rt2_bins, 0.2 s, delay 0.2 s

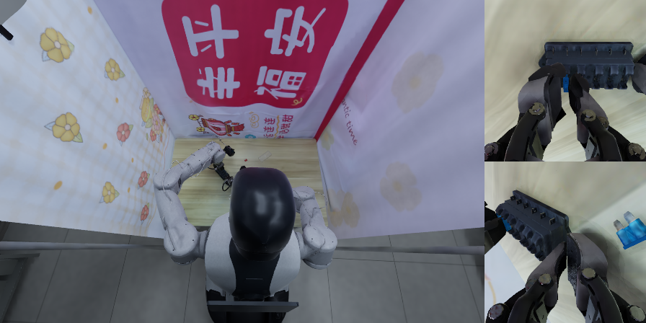R 403 137 14, 55 45 -71, -52 -48 -70, 0. L 468 187 48, 2 -1 -100, -75 -66 -1, 4. Camera -7 28 1303, 38 1 -92, 1 -100 -1

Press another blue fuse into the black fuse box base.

0 128 128 128 128 128 128 255 126 129 125 128 128 128 255
